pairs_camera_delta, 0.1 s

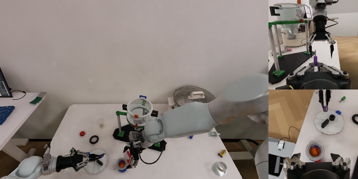R -50 388 693, -48 74 48, -22 -63 75, 85. L -185 353 661, 94 1 33, 24 65 -72, 9. Camera 833, -1 -76 -65

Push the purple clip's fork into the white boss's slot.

R: position x=+0 y=+0 z=+0 rotation rx=+0.0 ry=-0.1 rz=+0.2 grip=+1 | L: position x=+17 y=+0 z=+1 rotation rx=+3.6 ry=+4.5 rz=+7.7 grip=-9
